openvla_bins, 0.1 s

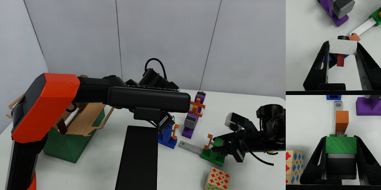R 244 163 618, -69 24 68, 46 -58 67, 36. L 82 81 638, 61 37 70, 47 55 -70, 34. Camera 593, 0 -78 -63

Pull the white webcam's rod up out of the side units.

128 128 128 128 128 128 0 128 128 128 128 128 128 0
